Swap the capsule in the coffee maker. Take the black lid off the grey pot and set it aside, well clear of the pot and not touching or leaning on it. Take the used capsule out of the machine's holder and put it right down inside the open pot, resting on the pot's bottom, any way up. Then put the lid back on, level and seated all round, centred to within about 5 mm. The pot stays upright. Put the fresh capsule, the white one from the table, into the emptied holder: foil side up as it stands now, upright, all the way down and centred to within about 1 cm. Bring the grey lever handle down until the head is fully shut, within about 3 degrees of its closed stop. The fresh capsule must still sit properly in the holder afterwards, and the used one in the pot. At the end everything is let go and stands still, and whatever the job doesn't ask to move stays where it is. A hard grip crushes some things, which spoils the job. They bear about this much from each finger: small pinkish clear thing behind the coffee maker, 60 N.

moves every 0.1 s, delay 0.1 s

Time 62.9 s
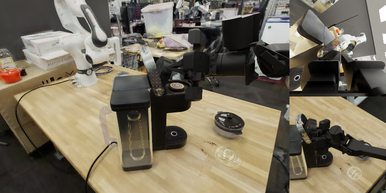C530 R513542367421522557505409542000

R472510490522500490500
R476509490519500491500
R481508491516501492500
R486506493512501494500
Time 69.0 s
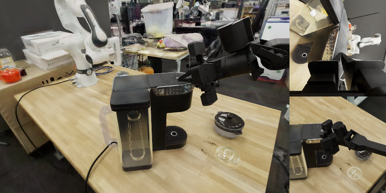C530 R525555373428545553476412542000

R502504500
R502503500498500499500
R502504501
R501501500
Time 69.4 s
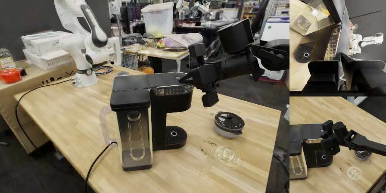C530 R526556373429547552475414544000

hold
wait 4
R505494497500500500509
R510487493500500500509
R515479490500500500520
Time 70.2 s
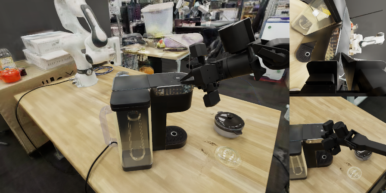C530 R528554372429547552475414544009

R519475488500500500514
R516478490500500500514
R512484493
R505493496
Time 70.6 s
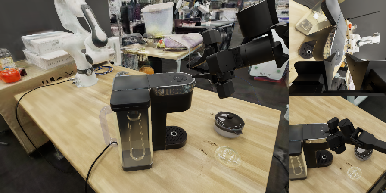C530 R534546369429547552476414544027

R502497498
hold
hold
hold
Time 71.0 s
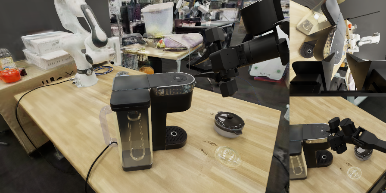C530 R535545368429547552475414545029

hold
hold
hold
hold
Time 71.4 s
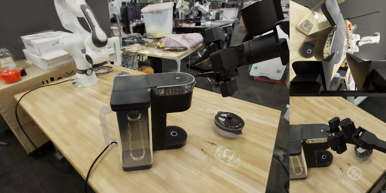C530 R535545368429547552476414545029

hold
hold
hold
hold
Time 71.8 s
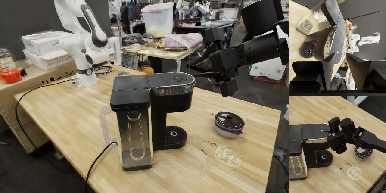C530 R535545368429547552476414545029

hold
hold
hold
hold
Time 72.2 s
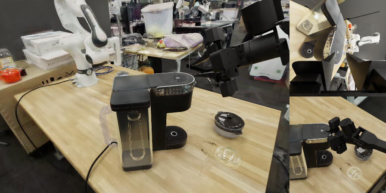C530 R535545368429547552476414545029

done
